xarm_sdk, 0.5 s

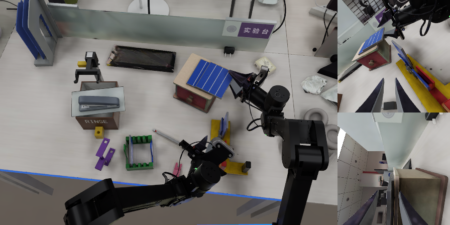R 555 -217 118, 72 69 0, -1 1 -100, 40. L 318 -124 107, 89 -32 -33, -45 -75 -49, 21. Camera 1 0 953, 44 0 -90, -1 -100 -1
right.set_servo_cartesian([555.0, -217.2, 118.2, -90.0, 0.8, -46.0])
right.set_gripper_position(383)
left.set_servo_cartesian([318.1, -124.1, 106.7, -124.1, -54.1, -81.3])
left.set_gripper_position(203)

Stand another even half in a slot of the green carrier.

right.set_servo_cartesian([555.0, -217.1, 118.2, -90.0, 0.9, -46.0])
right.set_gripper_position(390)
left.set_servo_cartesian([327.2, -162.8, 111.8, -142.8, -72.3, -50.7])
left.set_gripper_position(207)
